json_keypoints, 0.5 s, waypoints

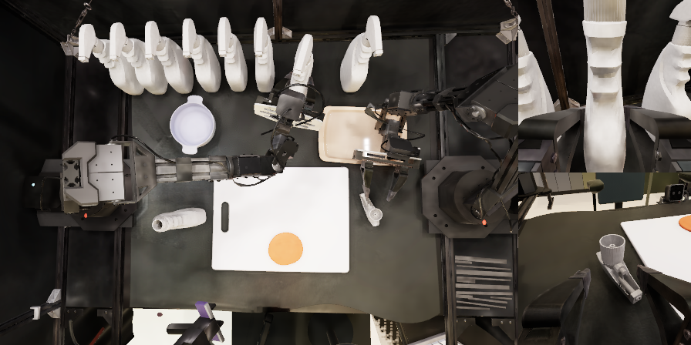R 1 -256 51, -98 15 -15, 15 99 -1, 47. L 263 -57 145, 94 -28 -21, -28 -96 1, 37. Camera 2 -16 856, 7 7 -100, 1 -100 -7
{"right": {"points": [118.3, -274.3, 68.6, -4.2, -289.7, 51.1, 5.9, -223.3, 50.8]}, "left": {"points": [150.2, -23.4, 170.9, 254.5, -84.2, 145.8, 270.6, -29.7, 145.0]}}

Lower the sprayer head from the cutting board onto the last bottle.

{"right": {"points": [118.4, -274.6, 68.5, -4.1, -290.2, 51.1, 6.3, -223.0, 50.7]}, "left": {"points": [195.9, -43.3, 164.9, 312.8, -57.3, 139.5, 313.5, -37.3, 139.4]}}
